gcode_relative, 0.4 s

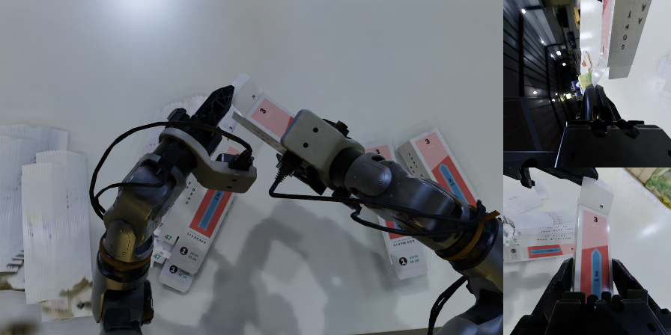R 334 -51 148, 54 50 -68, 78 -59 19, 51. L 383 36 196, 80 -53 -28, -14 28 -95, 2. Camera 102 13 916, 25 -1 -97, -3 -100 0

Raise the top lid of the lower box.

T1 G91 G1 X-0.2 Y0.7 Z-0.2 A0.1 B-0.1 C-0.2 S38.6
T2 G91 G1 X-0.6 Y0.2 Z1.5 A0.8 B0.8 C0.2 S0.0
